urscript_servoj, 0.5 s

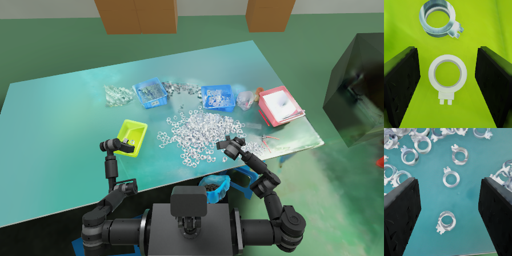R joints 156 -88 36 75 36 -95 -136, 545 -217 137, 42 7 -90, 15 -99 -1, 40. L joints -128 -92 78 -70 -7 80 30, 603 455 27, 48 -18 -86, -34 -94 1, 40. Camera -115 -24 1338, 55 2 -83, 1 -100 -2
servoj([2.7171, -1.5423, 0.6208, 1.3007, 0.6246, -1.6644, -2.3721]) # right
rq_move(136) # right
servoj([-2.2255, -1.6074, 1.3583, -1.2266, -0.1152, 1.3989, 0.5259]) # left
rq_move(136) # left

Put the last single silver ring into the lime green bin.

servoj([2.7347, -1.5589, 0.6171, 1.2707, 0.6300, -1.6729, -2.3649]) # right
rq_move(141) # right
servoj([-2.2458, -1.6108, 1.3594, -1.2789, -0.1069, 1.4690, 0.5138]) # left
rq_move(137) # left
